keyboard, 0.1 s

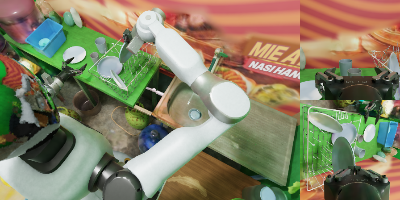R -121 597 647, -43 72 54, -73 -63 26, 5. L -427 791 705, 49 5 87, 87 0 -49, 102. Camera 1224, 0 88 48, 100 0 0

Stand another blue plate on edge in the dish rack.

R> f6 x5
